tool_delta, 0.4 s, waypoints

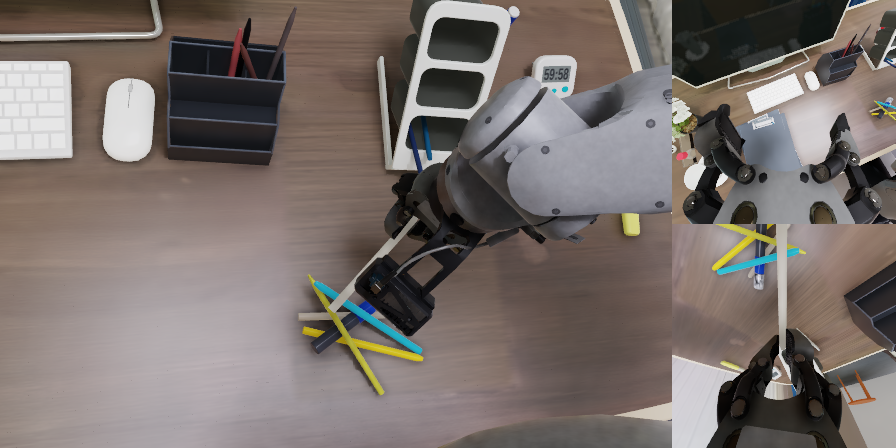R 222 633 207, -6 99 8, -78 -10 61, 8. L -287 434 168, 19 57 80, 97 3 -26, 121. Camera 802, 21 93 30, 98 -22 0

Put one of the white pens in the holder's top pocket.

R483504486505519550492
